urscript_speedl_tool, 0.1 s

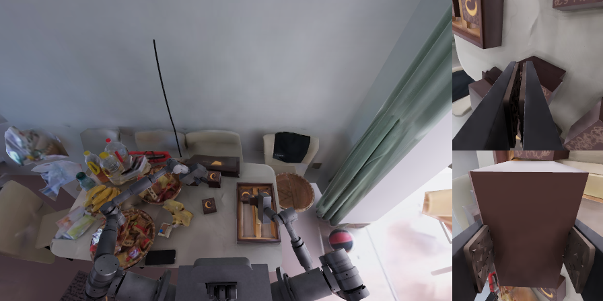R 174 1150 602, -19 69 70, -1 71 -70, 40. L -145 1131 739, 56 82 13, -79 58 -18, 1. Camera 1303, -1 75 66, 100 1 0

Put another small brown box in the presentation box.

speedl(in_tool([0.194, 0.033, -0.066, -0.24, 0.05, 0.09]), a=5) # right
rq_move(161) # right
speedl(in_tool([0.000, 0.000, 0.000, 0.00, 0.00, 0.00]), a=5) # left
rq_move(247) # left
